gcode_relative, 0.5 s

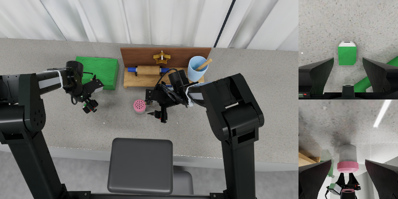R 366 -3 54, 1 71 -71, -100 3 1, 67. L 387 274 36, 1 -1 -100, 75 66 1, 59. Camera 90 -10 814, 37 2 -93, 0 -100 -2

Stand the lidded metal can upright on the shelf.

T1 G91 G1 X-0.4 Y-0.8 Z-0.8 A-0.1 B0.1 C0.0 S68.3
T2 G91 G1 X-0.4 Y-0.9 Z-0.4 A0.0 B-0.1 C0.1 S57.8
